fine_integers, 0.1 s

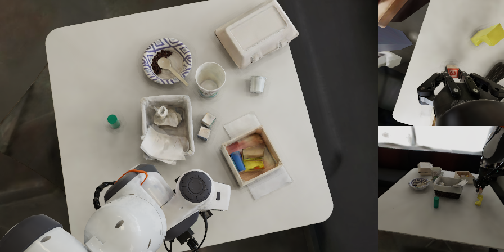R 352 -199 32, 0 0 -100, 62 79 0, 31. Camera 249 -211 1311, 23 6 -97, 25 -97 0
35175,-19899,3192,-10276,-29666,-42,3100

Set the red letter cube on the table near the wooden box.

35543,-20223,2201,-10159,-29729,-41,1590
